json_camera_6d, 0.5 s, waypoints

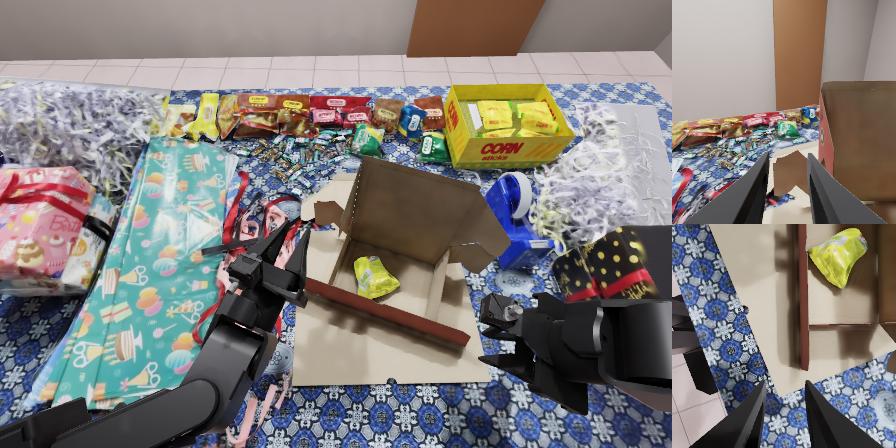R 197 157 379, -39 33 86, 36 -81 47, 29. L -57 12 425, 37 -85 38, 93 33 -18, 29. Base. Camera 558, 0 -50 -87
{"right": {"position": [0.197, 0.157, 0.379], "rotation": [-0.848, -0.492, -0.196, 0.358, -0.806, 0.471], "gripper": 0.029}, "left": {"position": [-0.057, 0.012, 0.425], "rotation": [-0.029, -0.417, -0.908, 0.927, 0.328, -0.180], "gripper": 0.029}, "base": [0.000, 0.000, 0.000]}

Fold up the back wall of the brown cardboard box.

{"done": true}
